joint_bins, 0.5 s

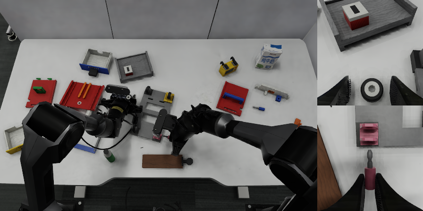R joints 46 106 -59 9 34 -37, 244 -28 43, 7 25 -97, 96 -27 0, 11. L joints -30 118 -43 -26 -38 14, 409 140 19, 79 -15 -60, -20 -98 -1, 43. Camera -14 16 840, 43 1 -90, 2 -100 0

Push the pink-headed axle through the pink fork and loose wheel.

128 128 128 128 128 128 0 129 129 128 127 128 130 100
